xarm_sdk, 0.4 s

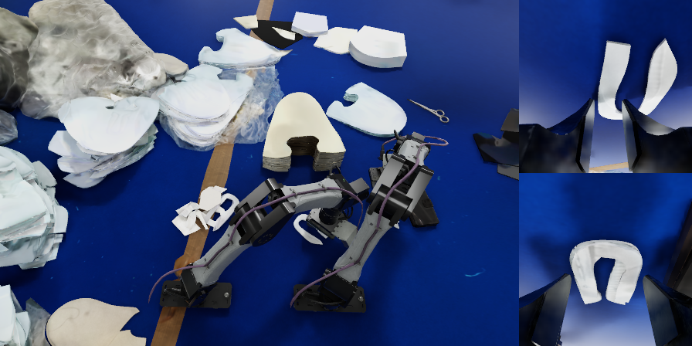R 318 -411 21, -1 0 -100, 1 -100 0, 76. L 238 -163 17, -1 2 -100, -77 64 2, 29. Camera -186 -4 969, 54 2 -84, 3 -100 -1
right.set_servo_cartesian([318.4, -411.4, 20.8, -179.8, 0.6, 0.6])
right.set_gripper_position(745)
left.set_servo_cartesian([238.0, -162.6, 17.5, 178.8, 0.5, -130.1])
left.set_gripper_position(288)

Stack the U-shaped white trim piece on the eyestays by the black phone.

right.set_servo_cartesian([300.8, -364.3, 63.5, -179.8, 0.2, 8.8])
right.set_gripper_position(850)
left.set_servo_cartesian([247.7, -103.8, 66.4, 179.5, 1.2, -109.3])
left.set_gripper_position(428)
